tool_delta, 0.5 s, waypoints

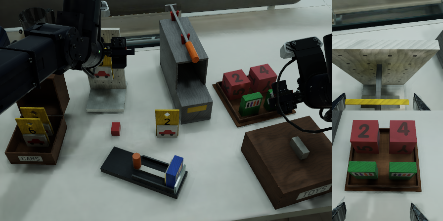R 247 481 494, -22 71 67, 95 1 30, 59. L -146 454 584, 1 65 76, 100 -1 -1, 64. Camera 602, 0 73 68, 100 0 0

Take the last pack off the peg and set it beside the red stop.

R500500500500500500501 L501500500500501500460
